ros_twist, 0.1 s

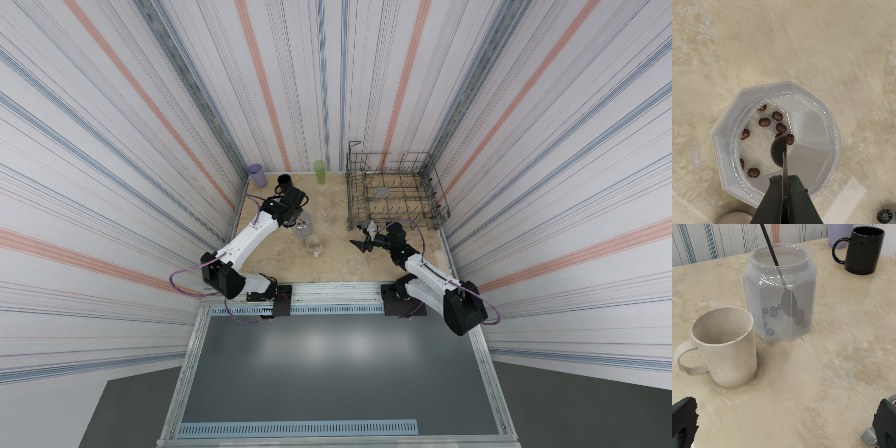R 220 -87 178, 42 86 -28, 90 -44 -1, 80. L 304 197 220, 55 12 -83, 67 -66 34, 3. Camera -167 -2 954, 49 0 -87, -1 -100 -1

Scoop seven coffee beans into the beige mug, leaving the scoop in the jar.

right_twist: {linear: {x: 0.000, y: 0.000, z: 0.000}, angular: {x: 0.00, y: 0.00, z: 0.00}}
right_gripper: {position: 0.080}
left_twist: {linear: {x: 0.009, y: -0.013, z: 0.000}, angular: {x: 0.00, y: 0.00, z: 0.00}}
left_gripper: {position: 0.000}
